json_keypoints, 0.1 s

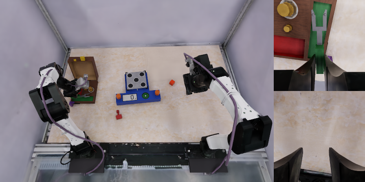R 275 -244 170, 39 8 -92, 21 -98 0, 46. L 308 408 82, 6 -39 -92, -99 -16 0, 13. Camera -169 10 967, 49 4 -87, 0 -100 -4
{"right": {"points": [227.7, -254.1, 279.6, 267.8, -211.8, 169.7, 282.0, -276.1, 169.8]}, "left": {"points": [300.5, 454.8, 192.6, 291.8, 405.8, 82.2, 324.8, 410.9, 82.3]}}

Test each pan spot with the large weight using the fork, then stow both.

{"right": {"points": [227.8, -254.4, 279.7, 267.9, -211.8, 169.7, 282.2, -276.6, 169.9]}, "left": {"points": [270.3, 445.6, 207.1, 279.8, 396.6, 97.5, 298.1, 404.7, 97.3]}}
